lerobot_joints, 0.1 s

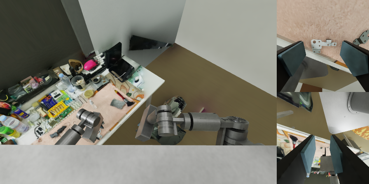R joints 136 -98 1 83 41 -74 18, 305 -10 185, 9 29 -95, -95 31 1, 25. L joints -90 -107 113 -75 14 82 -104, 327 249 28, 0 -4 -100, 98 -21 0, 66. Torso joints 12. Base. Camera 72 1 875, 56 0 -83, 0 -100 1
{"right_j1.pos": 136.5, "right_j2.pos": -97.7, "right_j3.pos": 1.5, "right_j4.pos": 82.9, "right_j5.pos": 41.3, "right_j6.pos": -74.4, "right_j7.pos": 18.0, "right_grip.pos": 31, "left_j1.pos": -90.1, "left_j2.pos": -107.4, "left_j3.pos": 113.5, "left_j4.pos": -75.0, "left_j5.pos": 13.8, "left_j6.pos": 81.8, "left_j7.pos": -104.4, "left_grip.pos": 80, "t1.pos": 12.4, "forward.pos": 0.0, "left.pos": 0.0, "turn_left.pos": 0.0}

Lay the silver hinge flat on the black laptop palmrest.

{"right_j1.pos": 136.5, "right_j2.pos": -97.7, "right_j3.pos": 1.5, "right_j4.pos": 82.9, "right_j5.pos": 41.3, "right_j6.pos": -74.4, "right_j7.pos": 18.0, "right_grip.pos": 32, "left_j1.pos": -90.1, "left_j2.pos": -107.0, "left_j3.pos": 113.7, "left_j4.pos": -74.6, "left_j5.pos": 13.6, "left_j6.pos": 81.3, "left_j7.pos": -104.7, "left_grip.pos": 79, "t1.pos": 12.4, "forward.pos": 0.0, "left.pos": 0.1, "turn_left.pos": 0.0}
